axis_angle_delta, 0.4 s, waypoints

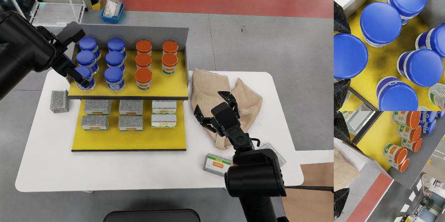R 516 -197 237, 88 22 -41, 40 -82 41, 84. L 621 276 195, 22 -22 -95, -73 -69 -1, 80. Camera 149 -2 866, 44 -6 -89, -2 -100 6

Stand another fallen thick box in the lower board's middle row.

right position: 0.0 0.0 0.0; gripper: 8.4
left position: -1.4 1.5 4.7; rotation: -0.58 -0.46 0.68 1.0; gripper: 7.9
